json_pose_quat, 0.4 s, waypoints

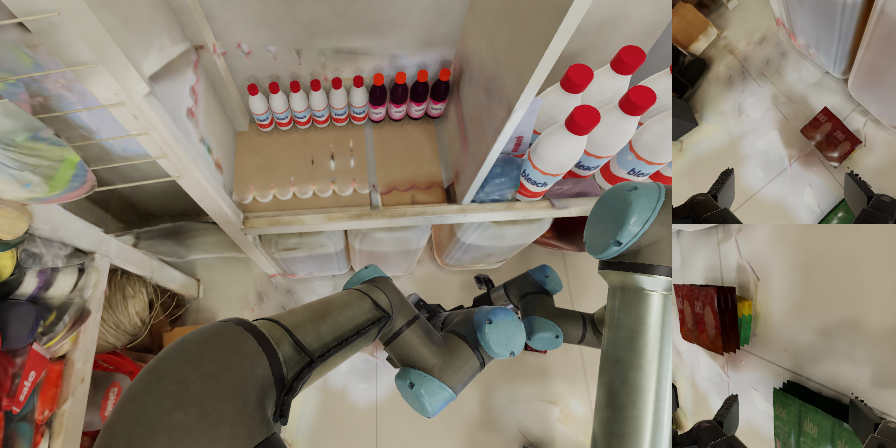R 334 -121 80, -32 58 -75, 11 -76 -64, 87. L 261 39 365, 3 38 -92, 82 -54 -20, 88. Camera 177 108 1241, 35 11 -93, 12 -99 -7
{"right": {"position": [0.334, -0.121, 0.080], "rotation": [0.329, -0.928, -0.107, 0.135], "gripper": 0.087}, "left": {"position": [0.261, 0.039, 0.365], "rotation": [0.167, -0.870, -0.452, -0.103], "gripper": 0.088}}

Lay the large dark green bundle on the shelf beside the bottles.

{"right": {"gripper": 0.088}, "left": {"position": [0.248, -0.065, 0.262], "rotation": [0.208, -0.934, -0.277, -0.088]}}
